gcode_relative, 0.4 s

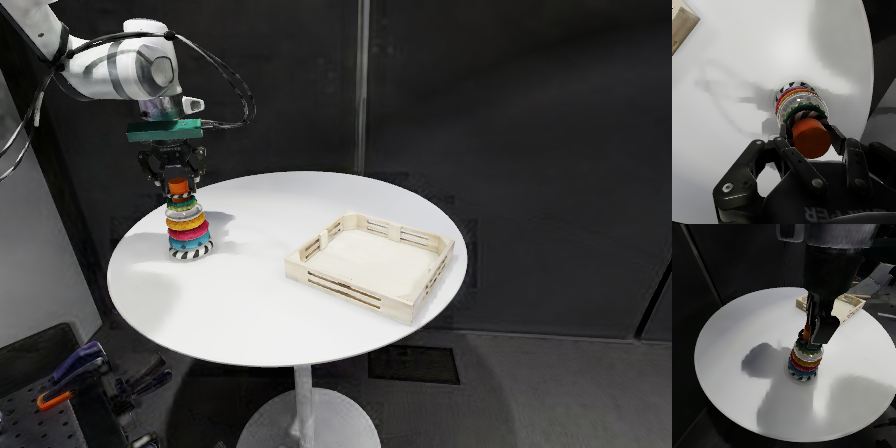R 485 352 163, -1 -1 -100, -88 48 0, 60. Camera 189 -478 520, 61 63 -48, 72 -69 0

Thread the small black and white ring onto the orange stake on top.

G91 G1 X0.1 Y-0.5 Z-0.4 A0.0 B0.0 C0.0 S19.2
